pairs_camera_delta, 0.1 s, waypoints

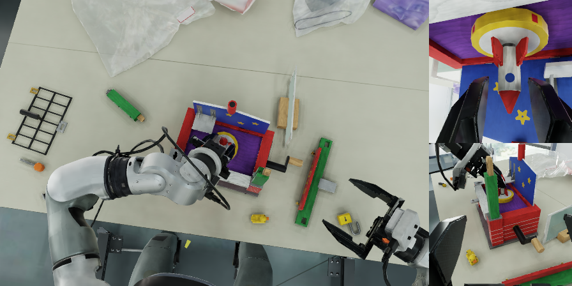R 217 103 639, -80 -53 27, 59 -78 21, 82. L 17 -2 737, 36 -40 84, -85 -51 12, 33. Camera 837, 0 -24 -97

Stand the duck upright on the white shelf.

R: position x=+0 y=+0 z=+0 rotation rx=-0.1 ry=-0.1 rz=+0.0 grip=+1 | L: position x=-2 y=+2 z=-7 rotation rx=+0.2 ry=+0.1 rz=+0.1 grip=+1
